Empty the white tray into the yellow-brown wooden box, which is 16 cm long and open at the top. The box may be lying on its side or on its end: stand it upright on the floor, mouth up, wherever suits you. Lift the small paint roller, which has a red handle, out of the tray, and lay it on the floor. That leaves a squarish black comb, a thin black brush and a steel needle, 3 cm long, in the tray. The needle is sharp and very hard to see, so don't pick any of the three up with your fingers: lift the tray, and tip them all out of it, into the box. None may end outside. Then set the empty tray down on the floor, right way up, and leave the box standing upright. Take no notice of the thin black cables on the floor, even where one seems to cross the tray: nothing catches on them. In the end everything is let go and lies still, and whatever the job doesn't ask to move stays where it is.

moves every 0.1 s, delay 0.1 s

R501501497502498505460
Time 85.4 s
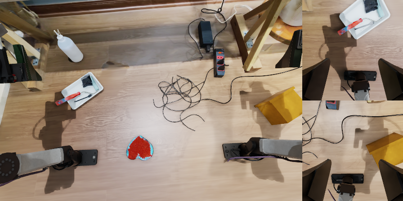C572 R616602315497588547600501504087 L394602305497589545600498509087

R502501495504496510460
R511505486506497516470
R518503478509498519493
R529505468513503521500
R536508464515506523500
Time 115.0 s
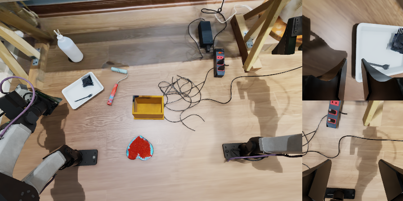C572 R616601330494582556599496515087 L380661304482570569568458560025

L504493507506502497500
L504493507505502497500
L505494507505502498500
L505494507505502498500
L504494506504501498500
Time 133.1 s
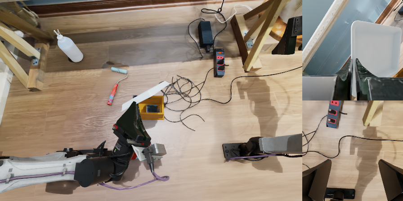C572 R616601330494582556599496515087 L489597280543478587560579490004

L506507496501502505496
L505507498501501505496
L503505499501501504496
L503504499501501503496
L502503499
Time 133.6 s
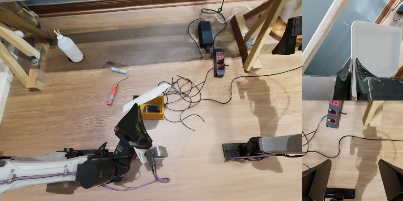C572 R616601330494582556599496515087 L490598279545479587558581490004

L502502499
L502502499
hold
hold
hold
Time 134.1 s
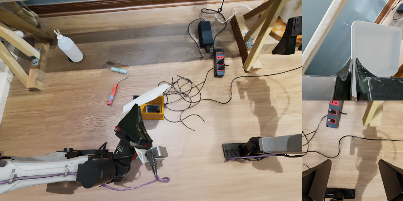C572 R616601330494582556599496515087 L490599279545479587557582490004

hold
hold
hold
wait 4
L507499501496504504496
L513499501493508508496
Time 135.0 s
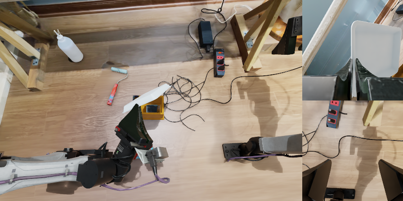C572 R616601330494582556599496515087 L491600278547480586555583489004

L513491508486514505496
L507475516480518497496
L495470522473519490496
L485476523468519489496
L479484518463522488496
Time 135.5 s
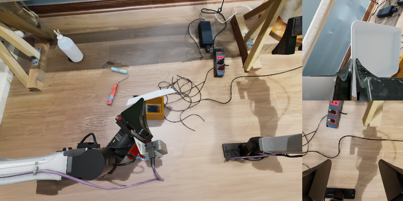C572 R616601330494582556599496515087 L493595285564498577547580463004

L476486515459523487496
L477479524460519483496
L481470531463514478496
L490476540464502473496
L499486546462491471496
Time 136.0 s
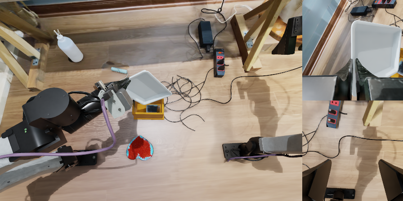C572 R616601330494582556599496515087 L482591302575519564550546427004

L513501545461484472496
L518505544461480472496
L524503544464479471496
L527500545467479469496
L527512546469479470496
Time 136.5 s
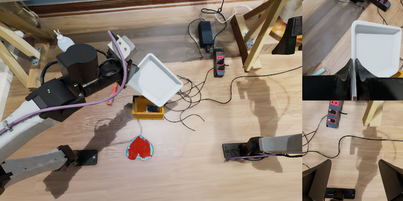C572 R616601330494582556599496515087 L491605318568538563569495428004

L527525546470480471496
L525534544474481473496
L525535544477482474496
L525531544480483474496
L525532544481483474496
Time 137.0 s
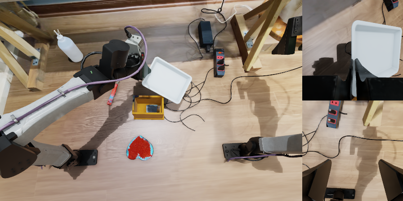C572 R616601330494582556599496515087 L499632330563553556578457454004

L524536543482484477496
L523537543483485479496
L521528541488487481496
L520517541493488483496
L516509536500490485496
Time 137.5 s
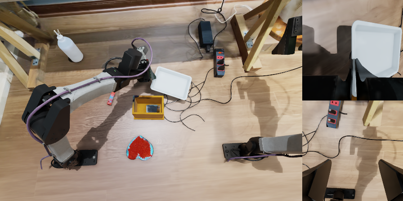C572 R616601330494582556599496515087 L504663337561564547578440481004

L513507531504492488496
L509504527506494490496
L506505523506495492496
L502504519505495494496
L498505516503494496496
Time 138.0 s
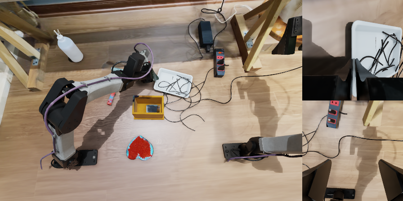C572 R616601330494582556599496515087 L507670341564559549574436481004

L496503514502494497496
L495502513501494498496
L495502513501494498496
L495502513501494498496
L495502513501494498496
L495502513501494498496
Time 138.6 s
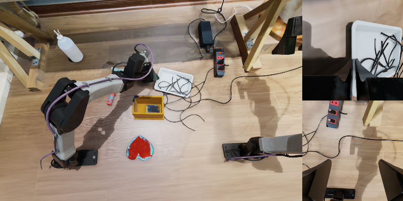C572 R616601330494582556599496515087 L508670341565558549573435481004

L495501512501494499496
L494501510501495499496
L495501508500496500496
L497501505500497500496
L498500502
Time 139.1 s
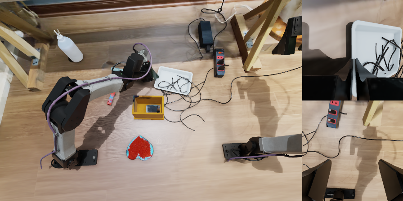C572 R616601330494582556599496515087 L507670344564557552573433483004

L499500501
hold
hold
hold
L500501499500500501518
L500500499500500501518
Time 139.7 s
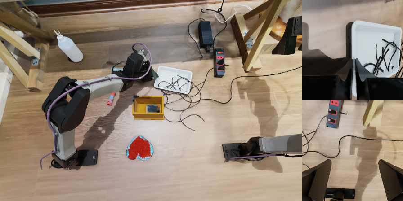C572 R616601330494582556599496515087 L507670344563557553573433484006

L500500499500500501515
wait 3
L492496497498502502500
L484491496497503503500
L476482496497502504500
L470473497499502505500
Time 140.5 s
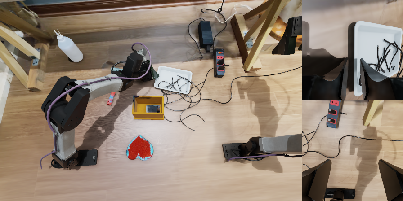C572 R616601330494582556599496515087 L504671345562559552574434486021

L472462487501503507500
L477454478504505508500
L478443464508507510500
L474438456510508513500
L472432450511508514540
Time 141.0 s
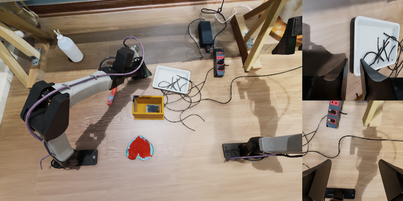C572 R616601330494582556599496515087 L493657339557562553580442483021

L474430447511509514540
L477432451511508512540
L478437454511507511527
L481449462509506509520
L485456467508505507507
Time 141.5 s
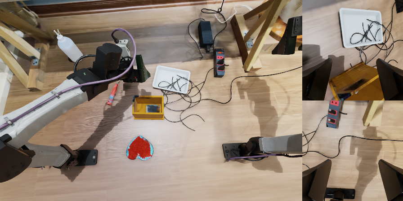C572 R616601330494582556599496515087 L487630324556559558583454468086

L490465478506504503500
L496468486506503500500
L498473492505503499500
L500475494505503498500
L500475494505503498500
